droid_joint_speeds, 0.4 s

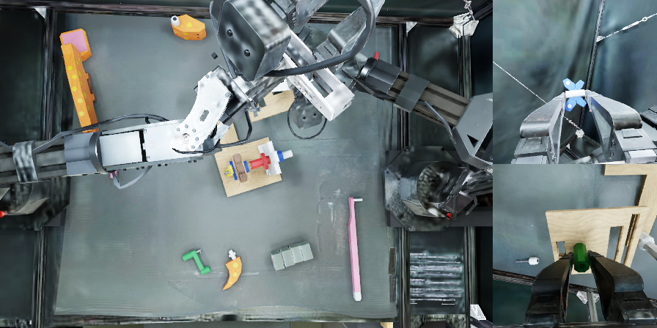R joints -32 15 3 0 72 -139, 223 -107 117, 0 -1 -100, -31 95 0, 17. L joints 8 16 -30 -87 -34 85, 198 -119 535, 64 -74 23, -77 -61 18, 25. Camera 10 10 846, 5 -6 -100, 1 -100 6

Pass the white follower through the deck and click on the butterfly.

[0.00, 0.04, 0.05, 0.00, -0.08, 0.00, 1.00, 0.00, 0.00, 0.00, 0.00, 0.00, 0.00, 1.00]
